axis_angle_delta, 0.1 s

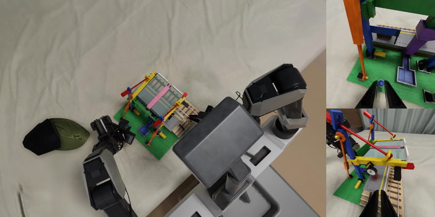R 246 -83 159, 68 27 -69, 36 -93 -1, 3. L 407 134 56, 18 -46 -87, -93 -36 0, 12. Camera 207 104 1060, 15 -14 -98, -67 -74 0

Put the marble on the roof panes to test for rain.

right position: 1.0 -1.2 0.2; rotation: -0.54 0.05 -0.84 0.8; gripper: 0.1
left rotation: 0.32 0.94 -0.14 0.1; gripper: 0.0
